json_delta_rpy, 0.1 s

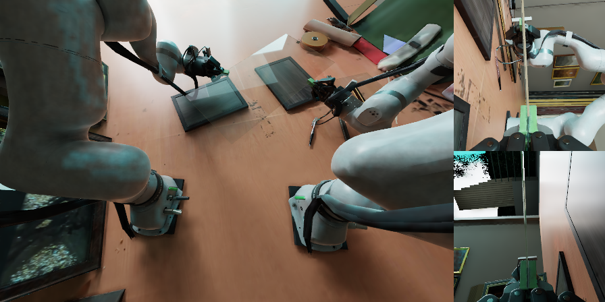R 533 -329 120, 76 64 2, 2 2 -100, 3. L 567 70 133, -25 -97 1, -2 1 100, 3. Camera -61 6 600, 41 6 -91, 7 -100 -3

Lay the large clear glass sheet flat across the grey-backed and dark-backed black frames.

{"right": {"position": {"x": -10.1, "y": -9.0, "z": -0.1}, "rotation": {"roll": 0.0, "pitch": 0.0, "yaw": -1.6}, "grip": 0.00}, "left": {"position": {"x": 6.5, "y": -13.8, "z": 0.1}, "rotation": {"roll": 0.0, "pitch": 0.0, "yaw": -1.6}, "grip": 0.00}}
